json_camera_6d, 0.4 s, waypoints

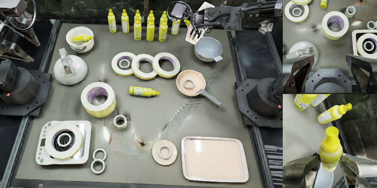R 224 -273 847, 3 -18 98, 43 -89 -18, 28. L -313 -125 588, 50 46 73, -2 85 -53, 55. Camera 730, 2 -48 -88
{"right": {"position": [0.224, -0.273, 0.847], "rotation": [-0.903, -0.426, -0.050, 0.428, -0.886, -0.180], "gripper": 0.028}, "left": {"position": [-0.313, -0.125, 0.588], "rotation": [0.863, -0.251, -0.438, -0.020, 0.850, -0.526], "gripper": 0.055}}

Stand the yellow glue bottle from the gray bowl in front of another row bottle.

{"right": {"position": [0.182, -0.298, 0.876], "rotation": [-0.416, -0.828, -0.376, 0.903, -0.426, -0.062], "gripper": 0.018}, "left": {"position": [-0.313, -0.125, 0.588], "rotation": [0.864, -0.251, -0.436, -0.018, 0.850, -0.527], "gripper": 0.055}}
